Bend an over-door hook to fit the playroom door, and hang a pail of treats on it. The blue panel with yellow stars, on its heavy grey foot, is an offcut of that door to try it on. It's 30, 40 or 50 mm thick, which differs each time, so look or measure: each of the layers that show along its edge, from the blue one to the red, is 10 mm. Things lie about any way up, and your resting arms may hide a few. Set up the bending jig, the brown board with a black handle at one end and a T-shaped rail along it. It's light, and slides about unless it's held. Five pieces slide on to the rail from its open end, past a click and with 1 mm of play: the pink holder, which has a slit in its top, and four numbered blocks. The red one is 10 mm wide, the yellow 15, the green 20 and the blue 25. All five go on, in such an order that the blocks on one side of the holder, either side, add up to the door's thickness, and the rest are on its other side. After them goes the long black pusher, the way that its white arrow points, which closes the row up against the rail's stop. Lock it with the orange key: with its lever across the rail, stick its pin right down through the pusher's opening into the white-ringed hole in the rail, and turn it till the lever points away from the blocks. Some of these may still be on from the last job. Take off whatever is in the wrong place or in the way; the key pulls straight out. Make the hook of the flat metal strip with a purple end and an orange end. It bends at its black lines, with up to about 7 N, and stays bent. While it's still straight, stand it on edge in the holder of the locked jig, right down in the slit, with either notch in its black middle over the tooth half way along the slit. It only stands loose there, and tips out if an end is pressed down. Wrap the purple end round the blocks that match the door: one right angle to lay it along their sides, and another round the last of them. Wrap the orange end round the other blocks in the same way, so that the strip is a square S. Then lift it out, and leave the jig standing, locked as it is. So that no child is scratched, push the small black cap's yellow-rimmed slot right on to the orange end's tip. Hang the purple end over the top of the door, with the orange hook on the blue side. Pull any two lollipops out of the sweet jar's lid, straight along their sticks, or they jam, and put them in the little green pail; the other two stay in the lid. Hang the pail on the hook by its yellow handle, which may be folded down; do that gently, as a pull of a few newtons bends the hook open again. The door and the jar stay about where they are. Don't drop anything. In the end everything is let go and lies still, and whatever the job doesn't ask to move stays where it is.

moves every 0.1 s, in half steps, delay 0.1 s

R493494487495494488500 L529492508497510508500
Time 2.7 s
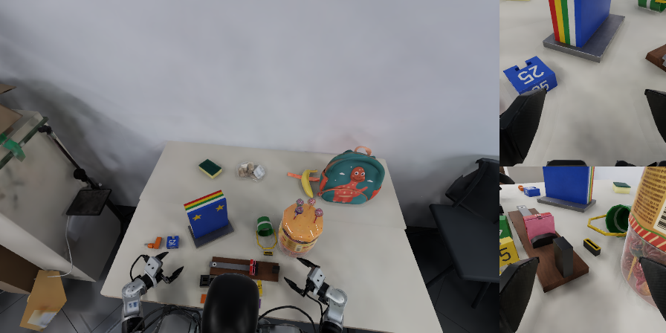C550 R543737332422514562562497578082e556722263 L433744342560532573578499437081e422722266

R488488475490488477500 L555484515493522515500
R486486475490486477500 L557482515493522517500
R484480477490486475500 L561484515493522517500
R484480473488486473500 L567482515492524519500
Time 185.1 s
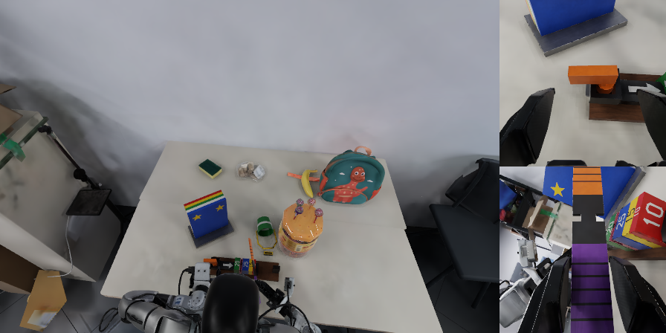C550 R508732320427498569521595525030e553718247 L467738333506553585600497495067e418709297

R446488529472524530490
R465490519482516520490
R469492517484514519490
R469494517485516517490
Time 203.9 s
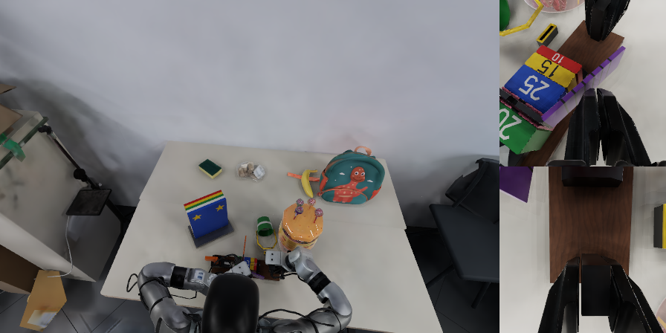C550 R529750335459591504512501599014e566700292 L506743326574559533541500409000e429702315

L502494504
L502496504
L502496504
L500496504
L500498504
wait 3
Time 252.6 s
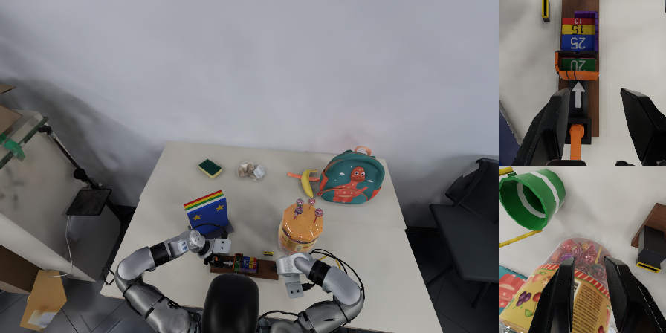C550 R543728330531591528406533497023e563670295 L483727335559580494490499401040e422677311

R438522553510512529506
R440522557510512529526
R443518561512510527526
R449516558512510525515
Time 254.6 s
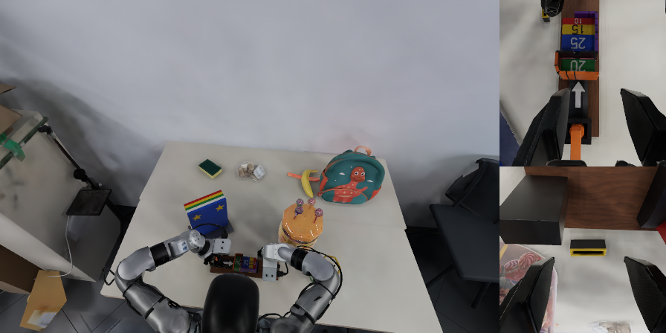C550 R523745348503595532400500509056e554680309 L483727335559580494490499401040e422677311

R501492508
R500492506
R500494504
hold
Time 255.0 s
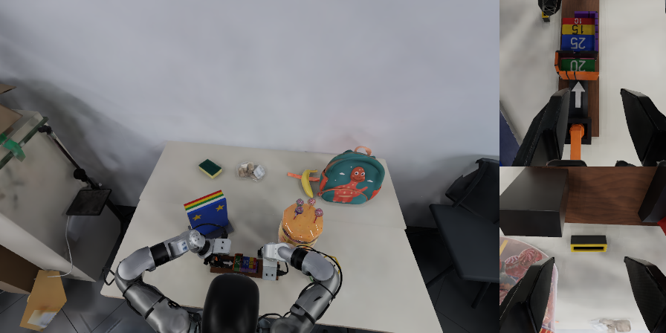C550 R523744349504594533400501509056e554680309 L483727335559580494490499401040e422677311

hold
hold
R500514506
R499526512
R501534514502500500500
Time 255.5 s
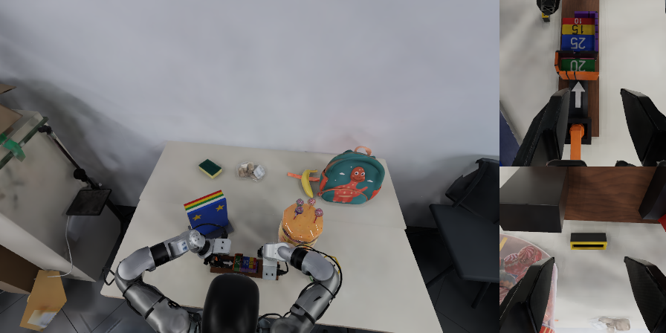C550 R522745350503594534400501509056e554681309 L483727335559580494490499401040e422677311

R505528508
R504524506
R502522504
R502524504
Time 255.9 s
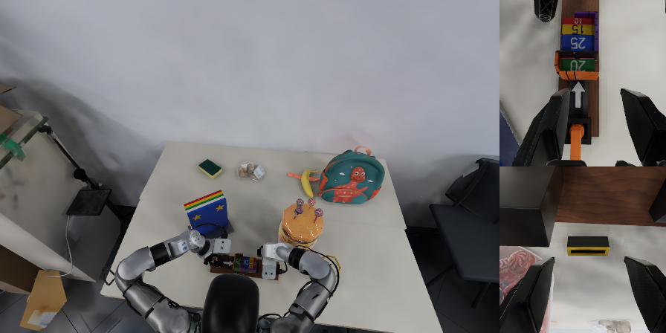C550 R523748351504594535400501509056e553683311 L483727335559580494490499401040e422677311

R502522504
R502522504
R502522504500500500500
R502520502
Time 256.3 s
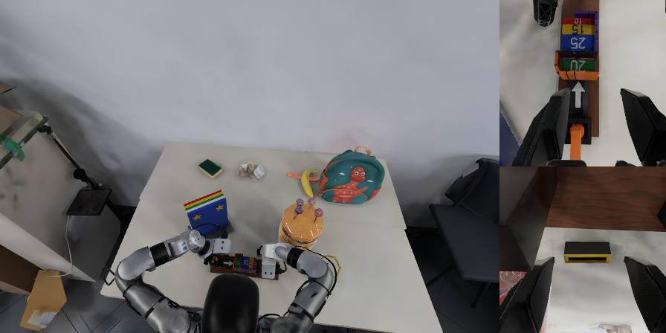C550 R523751353503593535400501509056e551684312 L483727335559580494490499401040e422677311

R504514500
R502510498
R502508496
R504508496
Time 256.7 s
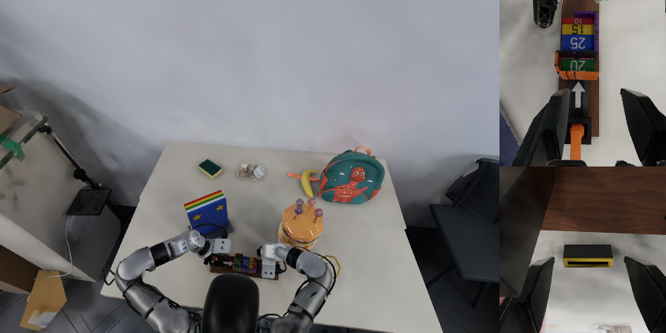C550 R523752353503593536400500508056e551685312 L483727335559580494490499401040e422677311

R504508496498500500460
R501508494498500500460
R502504496498500500460
R502504496498500500464
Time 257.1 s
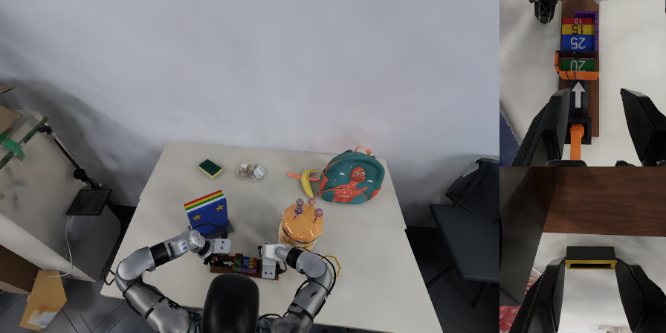C550 R523753353503593536400500508037e551685312 L483727335559580494490499401040e422677311

R502504496498500500464
R502504496498500500464
R502504496
R502504496
R502504496
R502504496
R502504496
R502504496
R500504496
R502504496
R501474494
R501444492496502500490
R504426482491514509490
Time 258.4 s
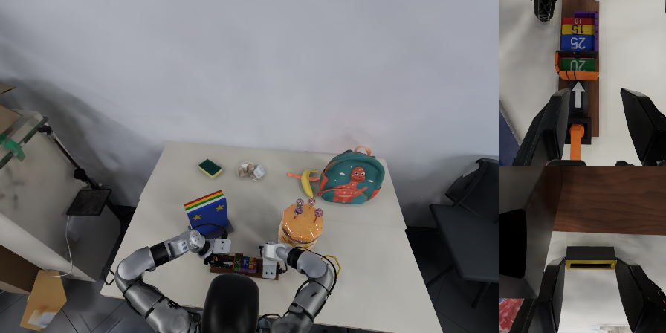C550 R525750353505594535400502510037e553683310 L483727335559580494490499401040e422677311

R500428474486526519490
R503438466480534524490
R499440464480534526490
R499446466480534526490
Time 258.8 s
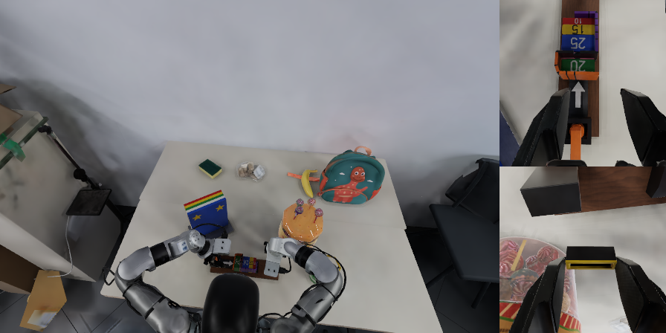C550 R527740349502596527404495526037e556678307 L483727335559580494490499401040e422677311

R499450466480534526490
R499460466482534526490
R499466468482534526490
R501476468482534526490
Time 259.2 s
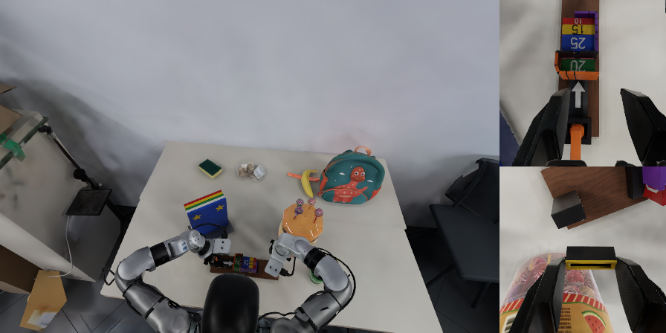C550 R529734342493599515413487547037e560675301 L483727335559580494490499401040e422677311

R499482468482534528490
R503490468482536528490
R503494466482534526490
R501496466482534526490
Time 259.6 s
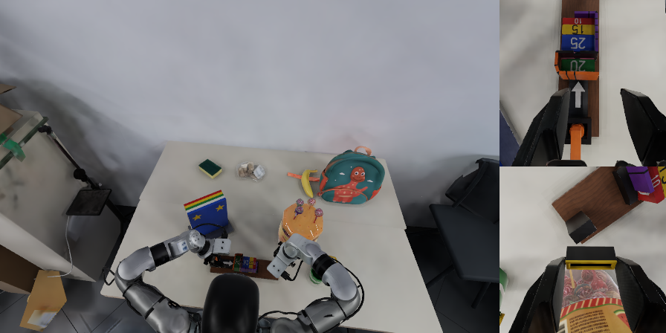C550 R532732337482598508428481567037e564674296 L483727335559580494490499401040e422677311

R503496466482536526490
R503498466480536526490
R503498466480536526490
R503500466480536526490
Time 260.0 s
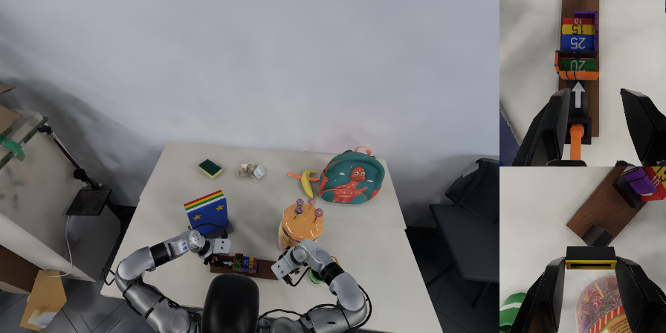C550 R534732330469595502450481584037e567674289 L483727335559580494490499401040e422677311

R503502466482536526490
R503510468482536526490
R505516467482534526490
R505526467480536526490
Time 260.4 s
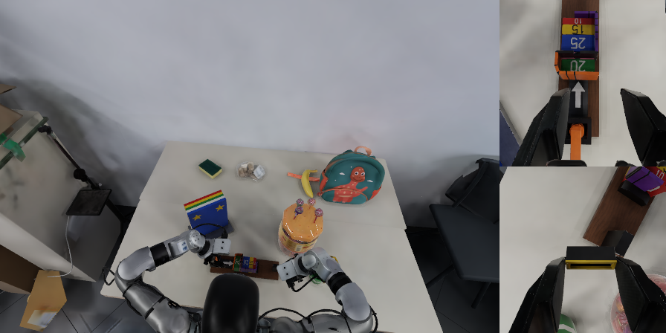C550 R536734325458591501469485594037e569674284 L483727335559580494490499401040e422677311

R505534467480536528490
R507542469482536528490
R512544473484536525490
R507528483489524517490
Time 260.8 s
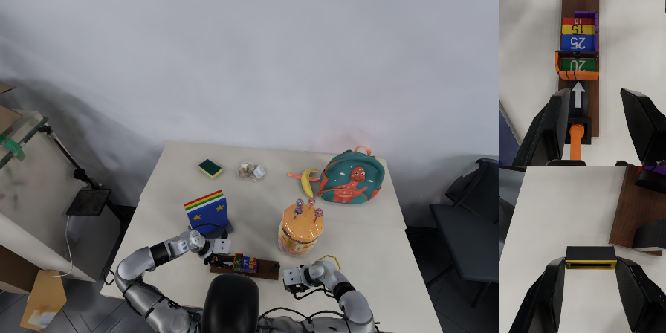C550 R538741318445584500491494599037e570676281 L483727335559580494490499401040e422677311

R505526488491520513490
R503526490493518513490
R505530488491518513490
R503524492495516510490
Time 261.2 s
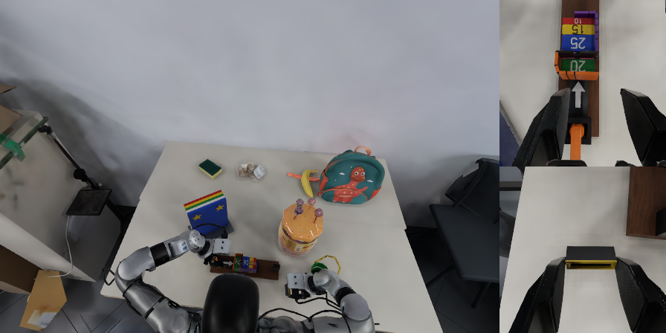C550 R540747315439579502505500600037e570679281 L483727335559580494490499401040e422677311

R502520496497510508521
R500518498498506504521
R500516500498504502519e502518500
R500516500e502516498
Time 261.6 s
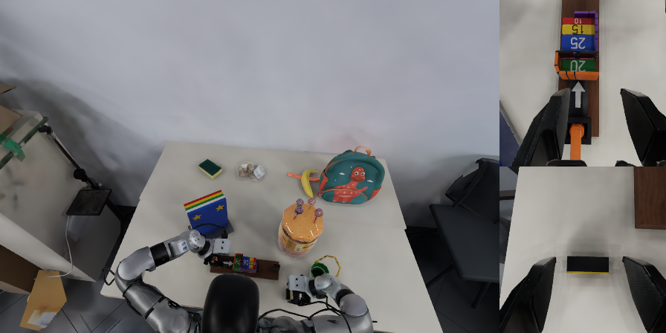C550 R540751314437577503509503600056e570681283 L483727335559580494490499401040e422677311

R500512506
R499508510
R500506502
hold
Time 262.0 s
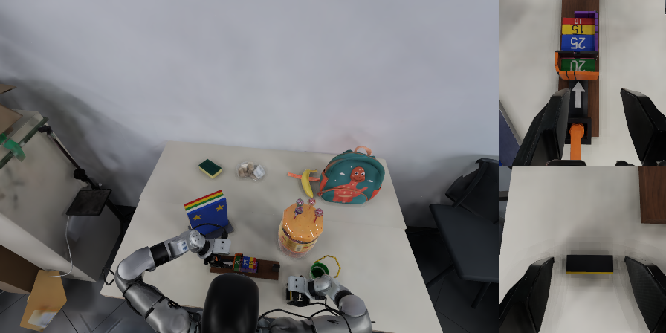C550 R540753314437578504509503600057e570683283 L483727335559580494490499401040e422677311

hold
hold
R518476499500500498500 L504496498506514505500
R536452497500500496500 L508492497513528511500
R528454498498502480500 L510488499519540516500
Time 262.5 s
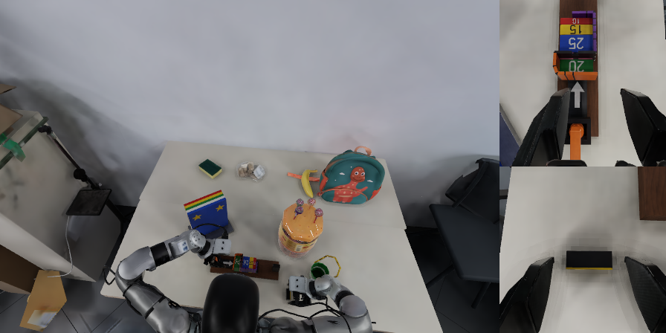C550 R542751314438579504509502600057e570682282 L483727335558581492486501401040e423677311

R506468500498502470500 L510490501521540516500
R492484495493500458500 L508490503521540516500
R492492495492500454500 L508490503519540516500
R494490497494502454500 L508488505521540516500
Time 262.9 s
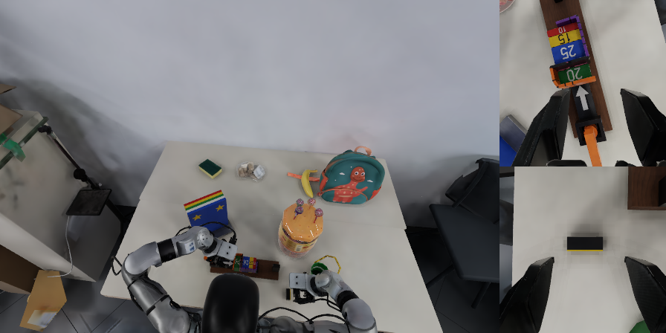C550 R544745314456590503511502599057e570676277 L486725334546588488458510410040e428674315

R496490496494502452500 L506488505521538516500
R500492496495502468500 L506488505521538516500
R502498498497502484500 L508488505521540516500
L508490505521540516500
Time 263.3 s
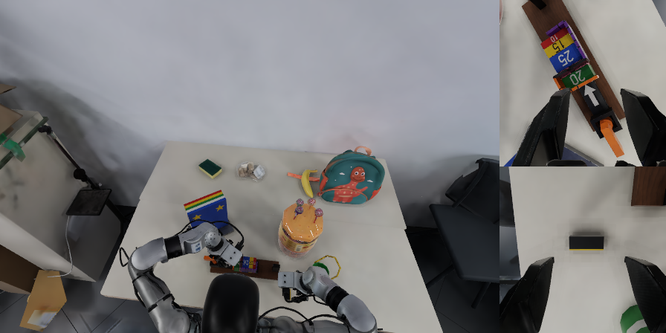C550 R543743314474597501512502599057e570674278 L487723334536592488438514422040e431673317

L508494505521540516500
L508500505521538516500
L508502505521538516500
L509508507521538516500
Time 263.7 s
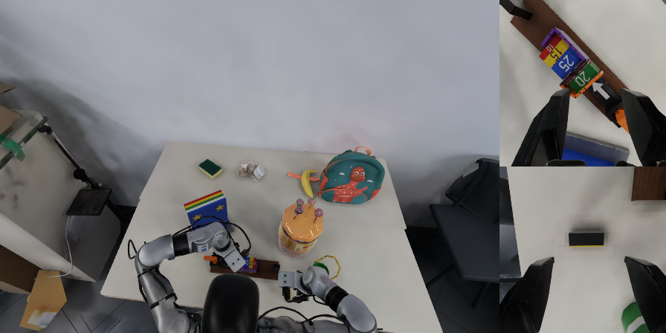C550 R543744314475597501513502599057e570674278 L489722334525596491420515442040e436671319

L509510507521540516500e527504514
L509512507521540516492
L511512507521540516492
L511512507521540516491
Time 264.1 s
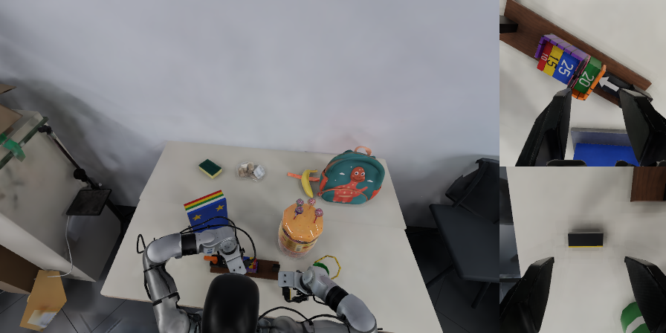C550 R543743314475597501513502599057e570674278 L491725334514599497407512465035e441671321

L511514507521540516494
L505508508517524511500
L505506508515522509494
L505506508515524511495
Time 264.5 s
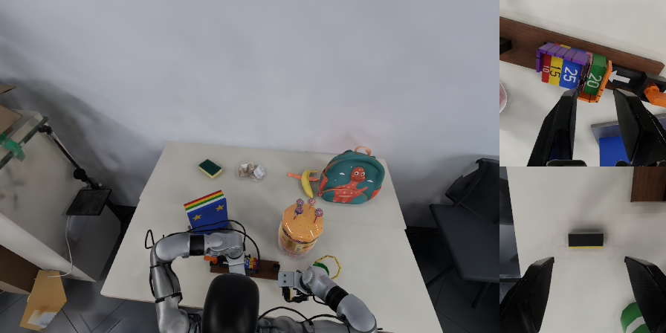C550 R543743314475597501513502599057e570674278 L493727334506600505401507487027e446671323

L504508506515526511500
L505508508515526511494
L507508507517528511494
L506508505515526511500e524486498
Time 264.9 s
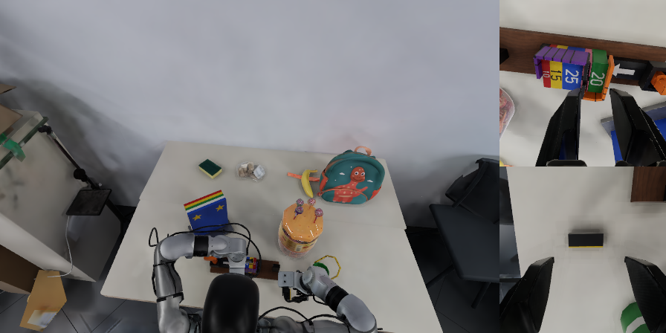C550 R543743314475597501513502599057e570674278 L494728334502599511400502503020e449671323

L503502508511514507500e516486497
L499500506504504504500
L498500504
L499500506
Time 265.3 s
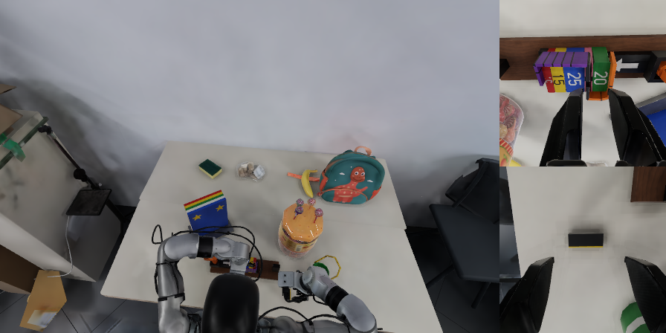C550 R543743314475597501513502599057e570674278 L495729334499599516401497512018e451670323

L499498506
L500498506
L500498506
hold
hold
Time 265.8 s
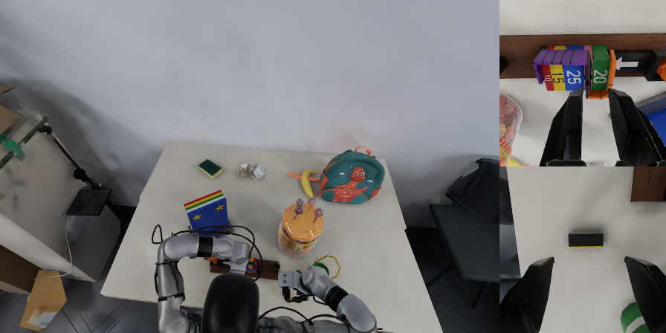C550 R543743314475597501513502599057e570674278 L495729335499599516401497512018e452670323

hold
L504518502502500502500
L508532503502498504500
L510540505502498506500
L504526506
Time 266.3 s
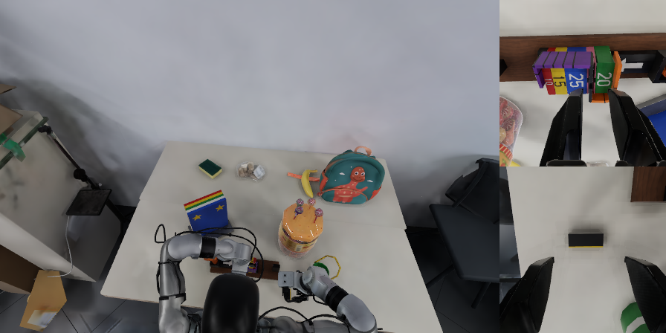C550 R543743314475597501513502599057e570674278 L496733335497598518401495512018e453671324

L500522506
L496520504
L496524502
L498522502
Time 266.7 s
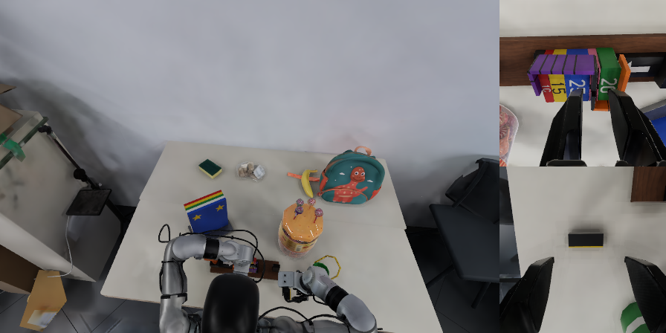C550 R543743314475597501513502599057e570674278 L496736336496598518401494511018e455673324

L498520502
L498520502
L498520502
L498514500
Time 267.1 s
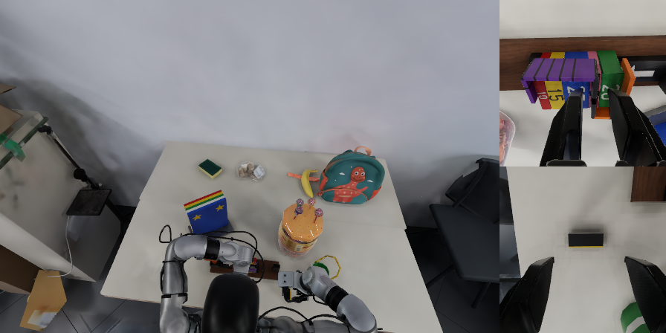C550 R543743314475597501513502599057e570674278 L496739337496598518401494511018e455675325

L498508500
L498504498
L498504498
L498504498498498500482
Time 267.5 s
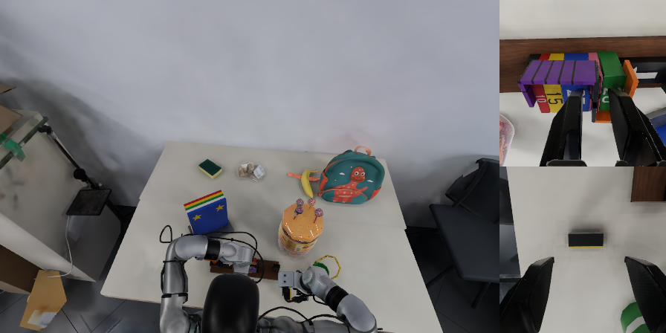C550 R543743314475597501513502599057e570674278 L496740337496598519401494511018e456675325

L498504498498498500482
L500502498498500500493
hold
hold
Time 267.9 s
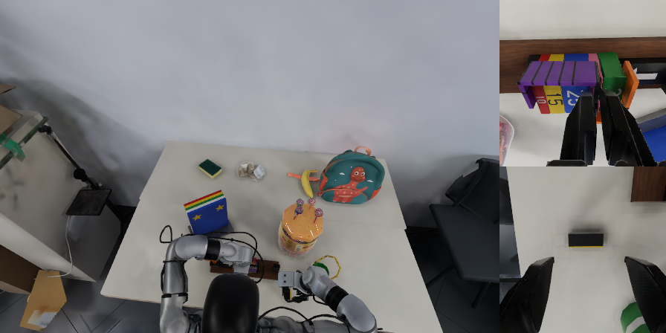C550 R543743314475597501513502599057e570674278 L496740337496598518401494511003e456676325

hold
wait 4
L500472500
L502444500
L504424498498496496497
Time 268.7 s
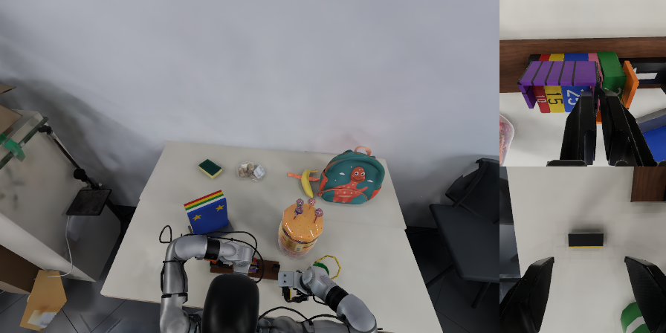C550 R543743314475597501513502599057e570674278 L496737337496598518401494511003e455674325

L506422498495492492497
L506448498489482483497
L508470495484476475497
L508484497482470471497
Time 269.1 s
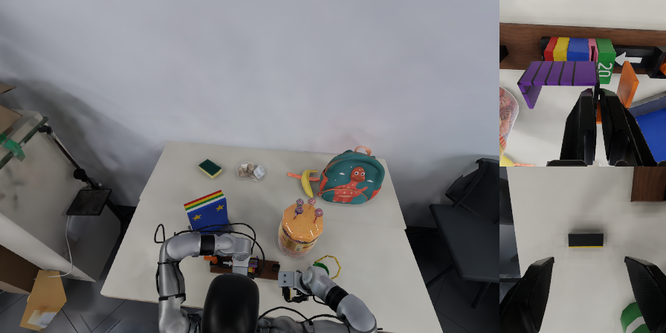C550 R543743314475597501513502599057e570674278 L496728337500599514400500504003e452670323

L510488495482468471497
L511486493482470471497
L509486493482470471497
L510486495481470469497
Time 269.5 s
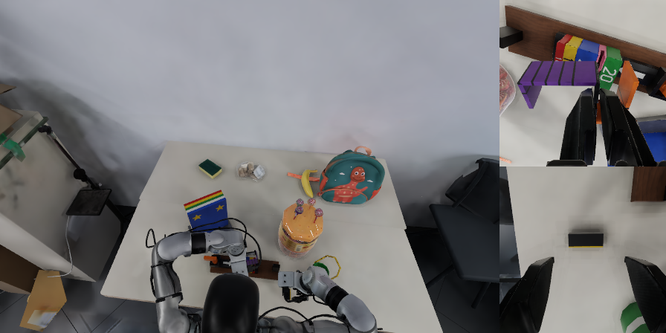C550 R543743314475597501513502599057e570674278 L496727337516599504403516480003e445672323

L512486495481470469497
L512484495481472469497
L512484495481472469497
L512484495481472469497
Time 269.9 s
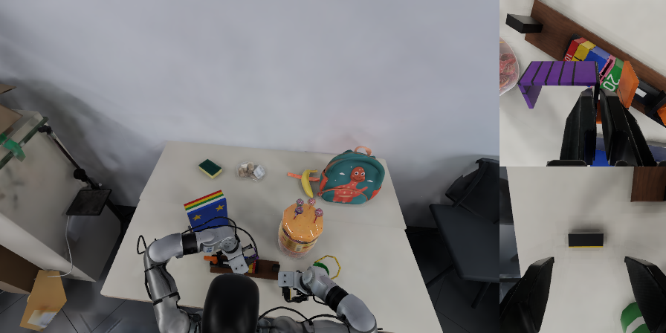C550 R543743314475597501513502599057e570674278 L496726337530595498412527461003e440674322

L514484495481470469497
L514482495481470469497
L512482495481470469497
L512482495483472469497
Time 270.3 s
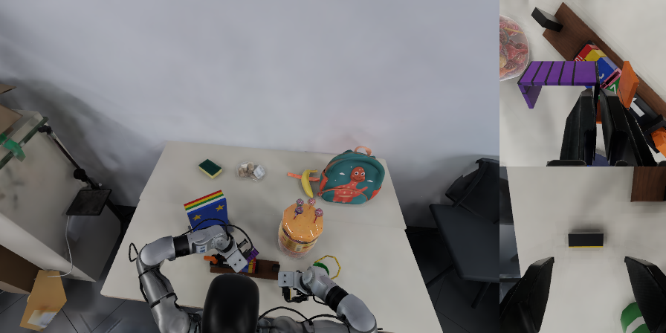C550 R543743314475597501513502599057e570674278 L496726337546589495427534441003e434676320

L512480495483472469497
L514480495483472469497
L514480495481470469497
L514480495481470469497
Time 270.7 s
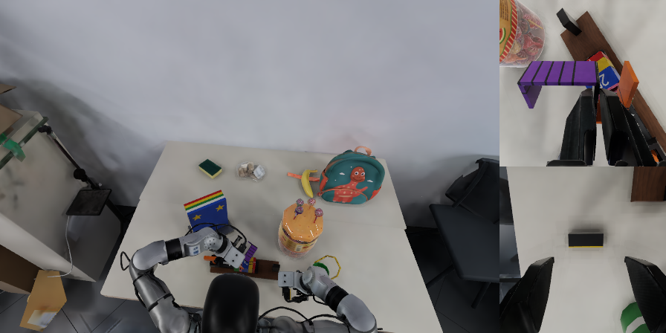C550 R543743314475597501513502599057e570674278 L497724337562579497449538423003e429679317

L512480497483470469497
L512478497483472469497e475522484
L512478497483472467497e476522482
L514474497485472467497
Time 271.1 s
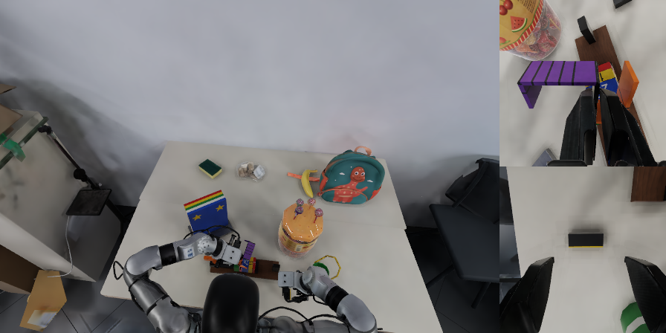C550 R543743314475597501513502599057e570674278 L497724337572569502469535412003e425681314

L512472499485470469497
L512476495483472469497
L510478497483472469497
L512476497483472467497
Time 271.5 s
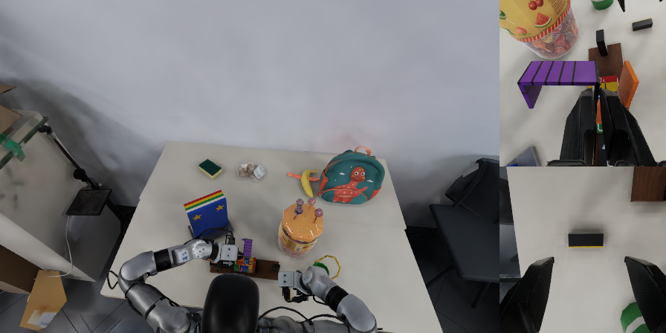C550 R543743314475597501513502599057e570674278 L497723337581558511492529404003e421684311

L514474497485472467497
L512474497485472467497
L510474497485470467497
L510474497483470465497
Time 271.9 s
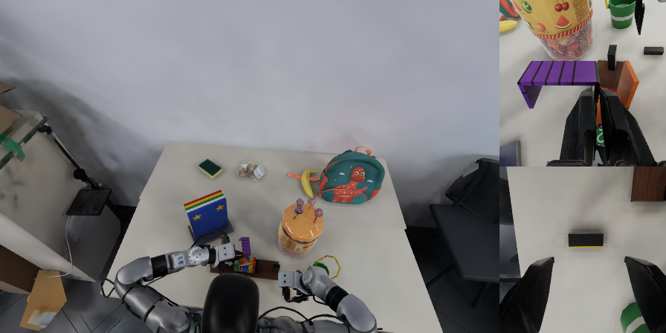C550 R543743314475597501513502599057e570674278 L498722338586546522515518403003e419686308

L512474495483470465497
L510474497483472467497
L510476497485472469497
L508480497492482477497
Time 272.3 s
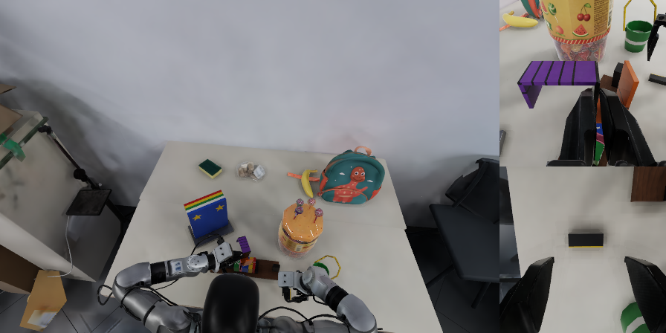C550 R543743314475597501513502599057e570674278 L499720338587535535536503407003e418689306

L507482493497494486497
L507484493501502492497
L507486491
L507486493
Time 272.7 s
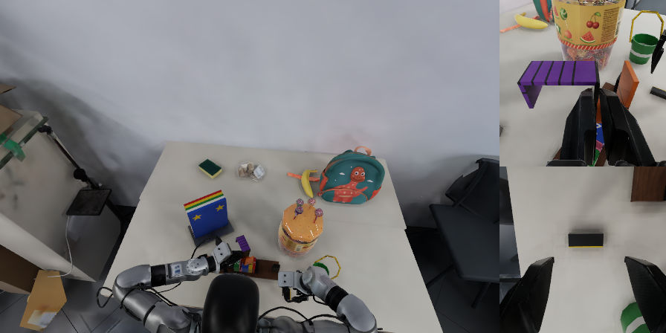C550 R543743314475597501512502599057e570674278 L499720338587530540542499409003e417690306

L507488493
L505490494
L504492496
L502494498
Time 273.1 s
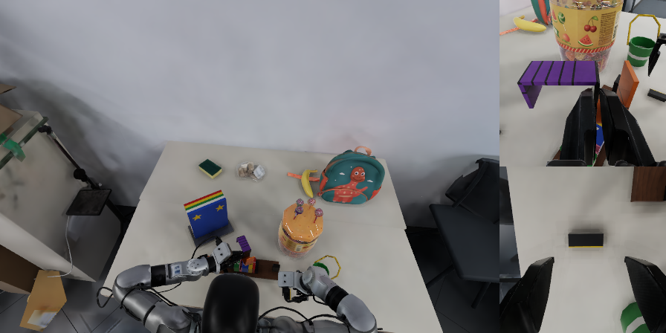C550 R543743314475597501512502599057e570674278 L499718338587529539541498409003e417690306

hold
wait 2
R494516499
R490530499502498500500
R490538497
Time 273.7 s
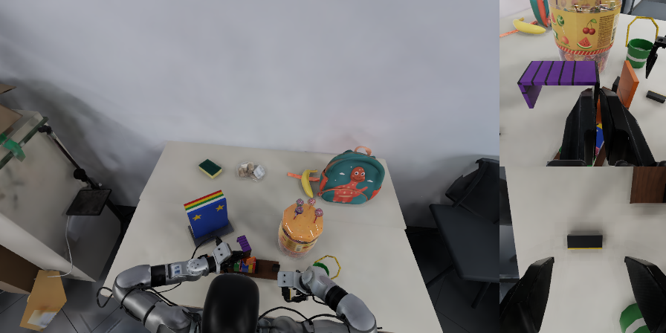C550 R542745314475597502512501599057e570675279 L500718338588528539541498409003e417690306

R498526496
R500520498
R500520498
R498522498
